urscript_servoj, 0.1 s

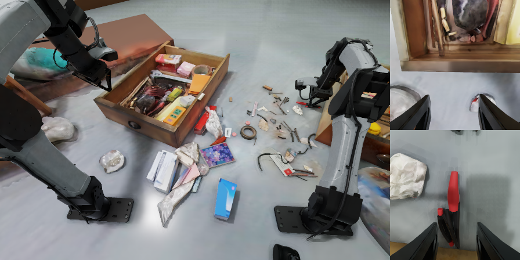R joints -19 154 150 -84 0 -91, 487 -490 34, 4 -2 -100, 95 -30 4, 42. L joints 4 98 106 -86 0 27, 341 348 228, 20 1 -98, -39 -91 -9, 51. Camera -86 -7 557, 60 7 -80, 6 -100 -4
servoj([-0.3265, 2.6811, 2.6129, -1.4613, 0.0031, -1.5907]) # right
rq_move(146) # right
servoj([0.0657, 1.7142, 1.8486, -1.5036, -0.0045, 0.4773]) # left
rq_move(122) # left

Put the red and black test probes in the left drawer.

servoj([-0.3267, 2.7208, 2.6160, -1.4776, 0.0018, -1.5823]) # right
rq_move(144) # right
rq_move(121) # left
